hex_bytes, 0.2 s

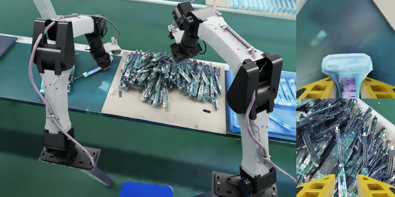R 134 579 536, -5 96 28, 92 -7 39, 24. L -216 706 613, 5 100 2, 57 -1 -82, 25. Camera 718, 0 86 51, 100 0 0

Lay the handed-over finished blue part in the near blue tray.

74371F76B81B86A806A448048496D38037F066CE93
